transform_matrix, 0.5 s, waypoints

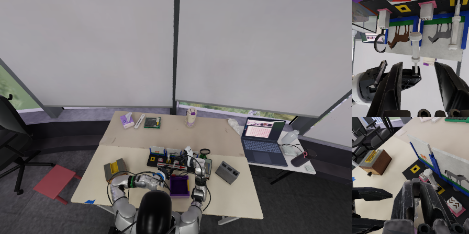R 358 -55 177, 33 88 -35, 75 -47 -47, 9. L 300 -25 153, 75 -46 -47, 47 88 -12, 38. Camera -56 -62 1019, 67 3 -74, 8 -100 3
right matrix: 0.575 0.746 0.335 0.358 0.103 -0.472 0.876 -0.055 0.811 -0.470 -0.348 0.177; gripper: 0.009
left matrix: -0.464 0.465 0.754 0.300 0.128 0.877 -0.463 -0.025 -0.877 -0.118 -0.466 0.153; gripper: 0.038

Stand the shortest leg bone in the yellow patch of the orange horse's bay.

right matrix: 0.571 0.749 0.336 0.358 0.097 -0.468 0.878 -0.055 0.815 -0.469 -0.340 0.179; gripper: 0.000
left matrix: -0.472 0.465 0.749 0.308 0.119 0.875 -0.468 -0.031 -0.874 -0.132 -0.469 0.149; gripper: 0.029
